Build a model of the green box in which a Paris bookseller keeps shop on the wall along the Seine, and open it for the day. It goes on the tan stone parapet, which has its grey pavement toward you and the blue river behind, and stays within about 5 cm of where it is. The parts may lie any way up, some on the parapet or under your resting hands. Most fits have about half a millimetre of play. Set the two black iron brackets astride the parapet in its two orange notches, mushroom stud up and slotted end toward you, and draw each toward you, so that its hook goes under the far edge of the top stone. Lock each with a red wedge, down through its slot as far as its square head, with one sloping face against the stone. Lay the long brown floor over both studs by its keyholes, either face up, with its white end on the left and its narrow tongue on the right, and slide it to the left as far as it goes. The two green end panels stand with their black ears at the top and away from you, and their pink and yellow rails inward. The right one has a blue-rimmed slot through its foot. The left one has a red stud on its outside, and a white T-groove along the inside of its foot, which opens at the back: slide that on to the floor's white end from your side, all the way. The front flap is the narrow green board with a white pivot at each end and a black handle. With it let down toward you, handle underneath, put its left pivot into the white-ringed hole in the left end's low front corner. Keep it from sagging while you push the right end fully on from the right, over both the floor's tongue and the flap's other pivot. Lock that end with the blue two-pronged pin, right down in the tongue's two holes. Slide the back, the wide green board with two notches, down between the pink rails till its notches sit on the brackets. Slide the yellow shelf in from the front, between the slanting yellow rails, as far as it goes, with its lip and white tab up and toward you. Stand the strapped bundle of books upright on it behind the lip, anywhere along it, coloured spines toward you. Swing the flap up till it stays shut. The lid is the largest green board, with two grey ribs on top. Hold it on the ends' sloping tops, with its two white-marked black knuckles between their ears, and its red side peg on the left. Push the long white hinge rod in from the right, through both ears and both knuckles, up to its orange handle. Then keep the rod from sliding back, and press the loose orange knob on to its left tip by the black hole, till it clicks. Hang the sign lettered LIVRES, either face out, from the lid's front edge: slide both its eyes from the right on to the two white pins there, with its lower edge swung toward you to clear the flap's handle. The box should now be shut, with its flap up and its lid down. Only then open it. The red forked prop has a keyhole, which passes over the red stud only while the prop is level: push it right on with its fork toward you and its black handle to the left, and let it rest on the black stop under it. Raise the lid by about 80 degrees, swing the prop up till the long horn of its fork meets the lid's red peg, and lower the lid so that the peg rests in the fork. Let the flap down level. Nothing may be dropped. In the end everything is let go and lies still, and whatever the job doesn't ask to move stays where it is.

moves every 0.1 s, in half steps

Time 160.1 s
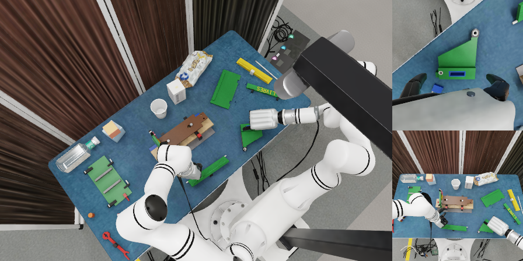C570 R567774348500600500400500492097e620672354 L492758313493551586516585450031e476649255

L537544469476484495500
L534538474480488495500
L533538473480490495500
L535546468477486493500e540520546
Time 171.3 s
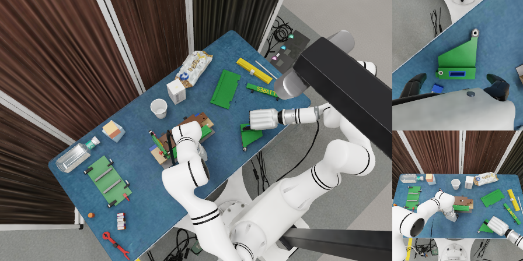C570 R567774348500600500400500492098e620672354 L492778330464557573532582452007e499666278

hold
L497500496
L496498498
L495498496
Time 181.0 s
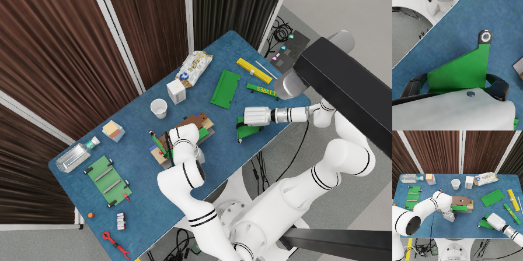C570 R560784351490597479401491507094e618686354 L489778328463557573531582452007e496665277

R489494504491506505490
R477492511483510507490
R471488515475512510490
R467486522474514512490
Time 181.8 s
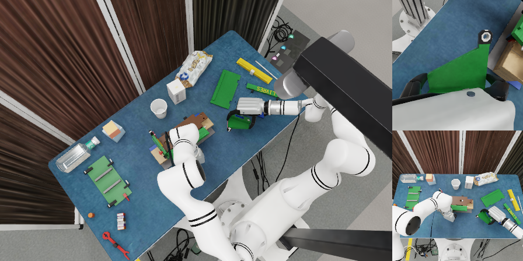C570 R549779356470581451406483530094e616690354 L489778328463557573531582452007e496665277

R465486521473516514490
R464486520471516515490
R465488521472516513490
R465488521472516513490
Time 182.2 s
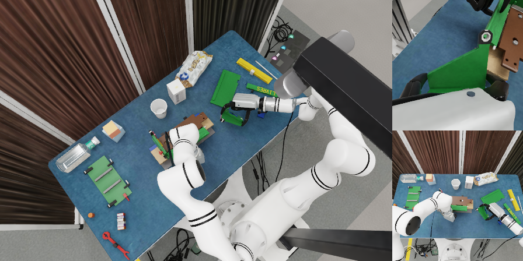C570 R541775360454563438413482546094e614695353 L489778328463557573531582452007e496665277

R466488519470516512490
R465488518470516512490
R464488520472516513490
R464488520472516513490
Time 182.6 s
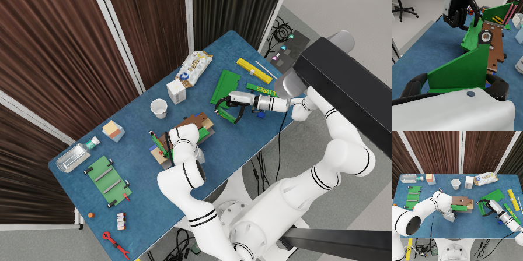C570 R534772364441543432421486560094e612700352 L489778328463557573531582452007e496665277

R464486520472516513490
R463486518470516512490
R463486518470516512490
R465488518470516512490
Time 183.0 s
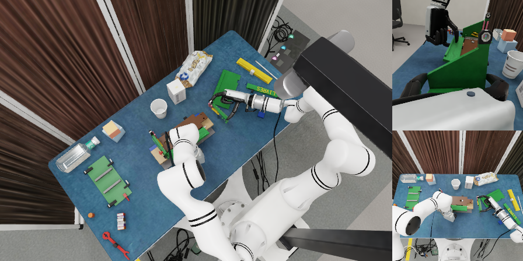C570 R526769368430521432430494571094e610703351 L489778328463557573531582452007e496665277

R463488518470518512490
R463492513474516512490
R468496507478512509490
R479500503487506505490
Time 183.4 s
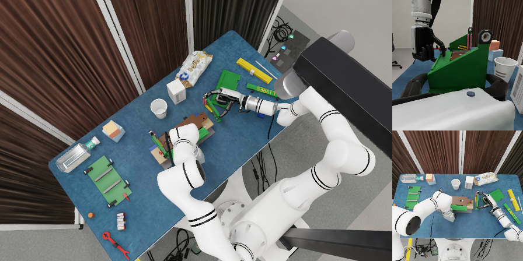C570 R520768370423505437437501578094e607706349 L489778328463557573531582452007e496665277

R484502501494504504490
R485508495
R486510493496502500490
R487508496
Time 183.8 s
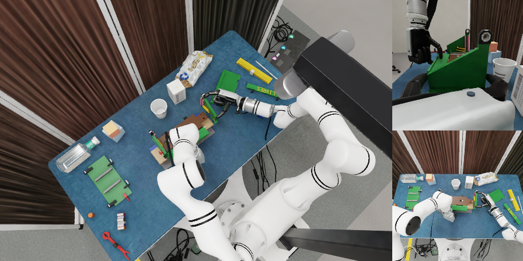C570 R517769370421501438438503579094e606708348 L489778328463557573531582452007e496665277

R492504498
R492506494
R492508494
R492508494
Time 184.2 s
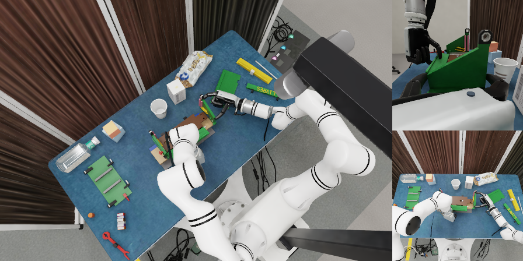C570 R516770369421501439439503579094e605709348 L489778328463557573531582452007e496665277

R496504498
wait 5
L499500502
L499498502501498498499
hold
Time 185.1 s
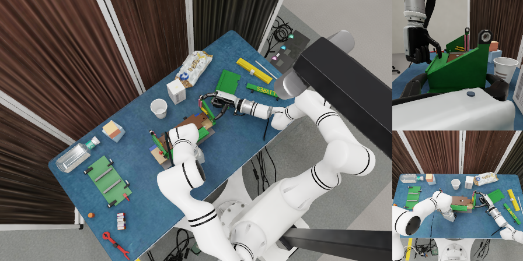C570 R515770368421501439439504579094e604709348 L489778328463557573532582452007e496665276

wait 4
R497500501
R496500500
R496498498
R495500496
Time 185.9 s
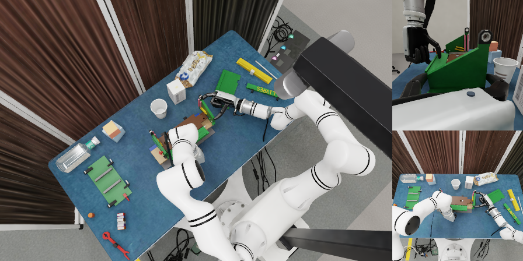C570 R515770368421501439439503579094e604709348 L489778328463557573532582452007e496665276

R495500496
R495500497
R494500495
R494500495
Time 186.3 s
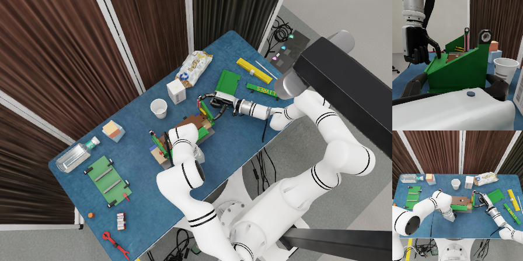C570 R514770368421501439439503579094e604709348 L489778328463557573532582452007e496665276

R494500495
R490500493
R487500489
R500500500
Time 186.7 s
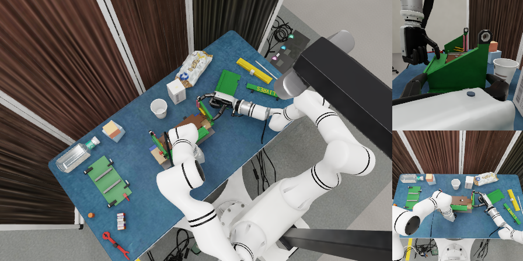C570 R513770367421501439439503579094e603709348 L489778328463557573532582452007e496665276

R500500500
hold
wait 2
R501500498
R503500499499502502490
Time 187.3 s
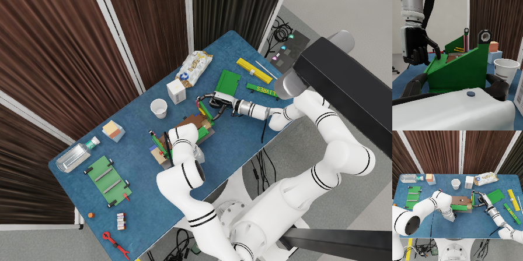C570 R513770367421501439439503579094e603709348 L489778328463557573532582452007e496665276

R500502496
R497502492498500504490
R493500492
R491500491
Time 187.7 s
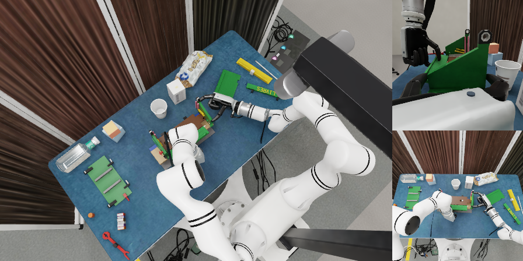C570 R512770366421499439439503579094e603710347 L489778328463557573532582452007e496665276

R491500491
R489500490
R487500489
R486500487
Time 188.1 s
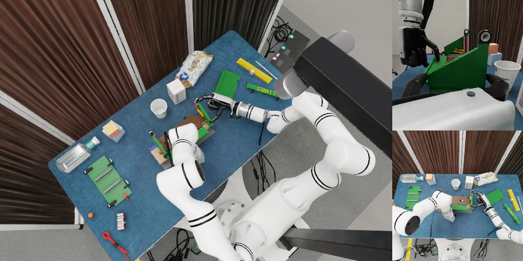C570 R511770366420499440440503580094e602710347 L489778328463557573532582452007e496665276

R500500500
R500500500500500500490
hold
hold
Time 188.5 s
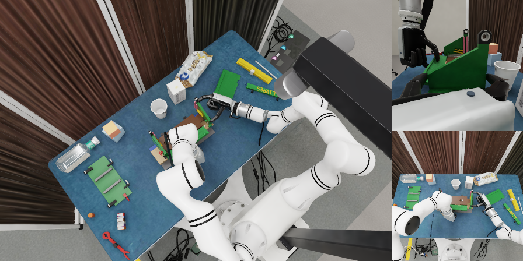C570 R511770366420499440440503580094e602710347 L489778328463557573532582452007e496665276

hold
hold
R499500497500500500514
R499500497500500500514
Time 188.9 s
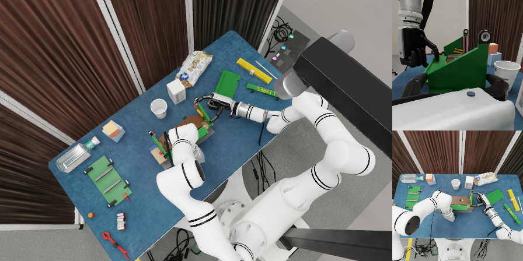C570 R511770366420499440440503580095e602710347 L489778328463557573532582452007e496665276

R499500497500500500514
R499500497500500500505
hold
hold
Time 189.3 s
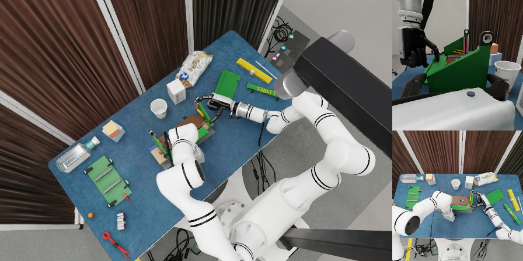C570 R510770365420500440440503580097e602710347 L489778328463557573532582452007e496665276

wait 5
R506500505
R511500510
R520504514500500500460
R525508517500500500460
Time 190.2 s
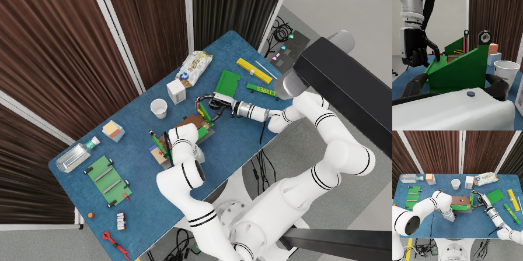C570 R513770367420499440440503580094e603711347 L489778328463557573532582452007e496665276

R519508511501500498460
R513514504501500498460
R513520500501500498460
R516526499
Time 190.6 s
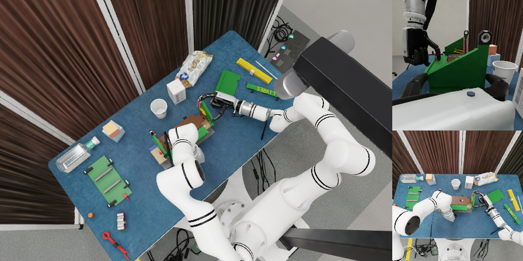C570 R514770368420497440440501580094e604712346 L489778328463557573532582452007e496665276

R514526498
R512530494501500494490
R509534491499498493490
R507538486499498493490
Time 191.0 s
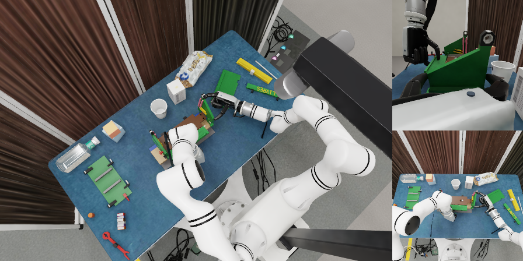C570 R515771368420496441441499581094e604714344 L489778328463557573532582452007e496665276

R508538484500498491490
R505536485498498490490
R505534485499496488490
R506534483499496488490
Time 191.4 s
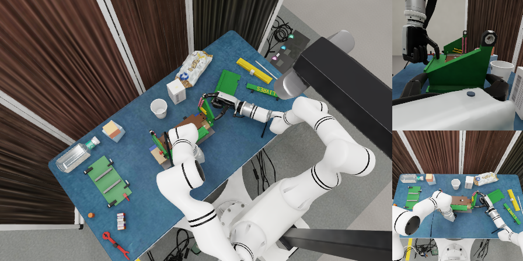C570 R515771369419496441441499581094e604716344 L489778328463557573532582452007e496665276

R504534482498496490490
R504534482498496490490
R504532482496496489490
R504532482496496489490
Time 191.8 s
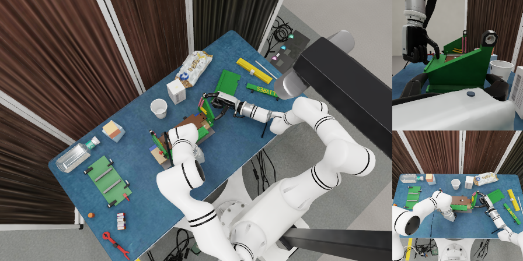C570 R516771369419496442442499581094e604716344 L489778328463557573532582452007e496665276

R504532482498494490490
R503532484498494490490
R503532484499496488490
R504532482499496488490
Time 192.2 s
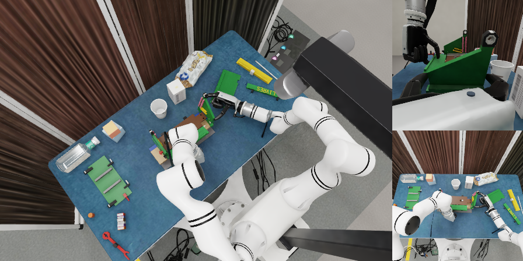C570 R516771369419496442442499581094e604716344 L489778328463557573532582452007e496665276

R502532481498496490490
R502532481498496490490
R502530481498496490490
R502530481496494489490
